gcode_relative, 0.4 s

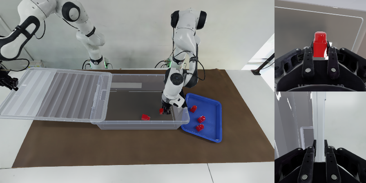R 535 -786 217, 1 -3 -100, -4 -100 3, 20. L 609 159 42, 0 0 -100, 100 9 0, 31. Camera 1050 -68 864, -60 4 -80, 3 100 3

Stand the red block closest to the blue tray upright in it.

T1 G91 G1 X0.0 Y0.0 Z0.0 A0.0 B0.0 C0.0 S0.0
T2 G91 G1 X-35.2 Y9.0 Z85.4 A0.0 B0.3 C-8.2 S0.0
